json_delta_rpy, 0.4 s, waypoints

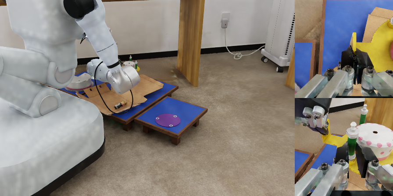R 501 47 292, 93 25 -27, 26 -97 1, 11. L 557 115 270, 61 0 -79, 0 -100 0, 4. Camera -823 -1100 959, 73 51 -46, 58 -82 0

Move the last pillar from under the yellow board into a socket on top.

{"right": {"position": {"x": 0.0, "y": 0.2, "z": 8.0}, "rotation": {"roll": 0.4, "pitch": -0.3, "yaw": 0.1}, "grip": 0.00}, "left": {"position": {"x": -0.2, "y": 1.7, "z": -1.3}, "rotation": {"roll": 0.1, "pitch": 0.0, "yaw": 0.1}, "grip": 0.00}}
